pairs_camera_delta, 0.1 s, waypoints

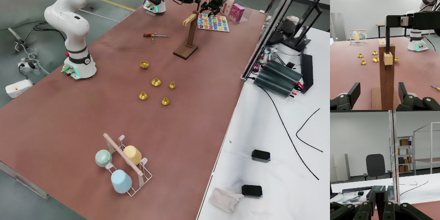R 225 -735 1197, 83 49 -28, -56 68 -48, 18. L 292 -710 1309, -67 70 -26, -74 -57 36, 70. Camera 859, 7 -59 -80

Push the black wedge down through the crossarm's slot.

R: position x=-2 y=+6 z=+3 rotation rx=+0.6 ry=+0.8 rz=-0.3 grip=-18 | L: rotation rx=+0.2 ry=+0.0 rz=+0.2 grip=+1
